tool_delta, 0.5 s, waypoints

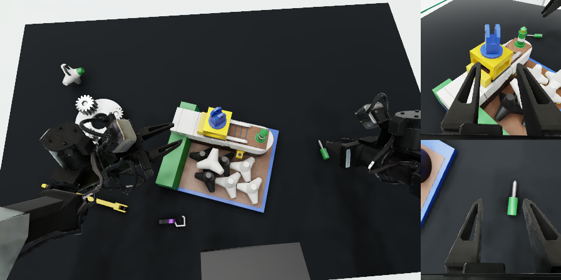R 298 574 177, -28 80 53, 95 16 27, 36. L -77 489 167, 87 16 47, 47 -1 -88, 32. Camera 677, 0 95 30, 100 0 0

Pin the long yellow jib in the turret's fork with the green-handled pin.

R453515522481474495499 L530527424497506503501
